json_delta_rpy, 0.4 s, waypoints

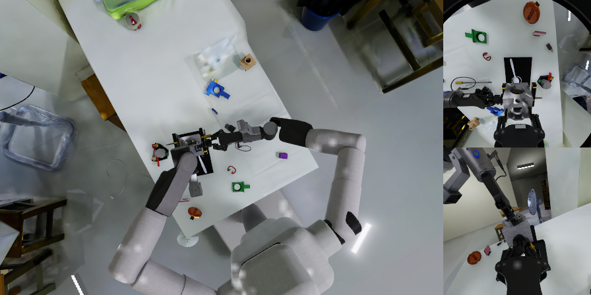R 454 -30 148, 37 93 1, 90 -35 -27, 16. L 478 40 207, 23 -9 -97, 36 93 0, 56. Camera 352 -34 1318, 5 -2 -100, -55 -84 -1

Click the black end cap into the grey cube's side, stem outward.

{"right": {"position": {"x": 4.2, "y": 12.1, "z": 0.1}, "rotation": {"roll": 0.0, "pitch": 0.0, "yaw": -0.6}, "grip": 0.00}, "left": {"position": {"x": 0.3, "y": 0.2, "z": 0.1}, "grip": 0.21}}
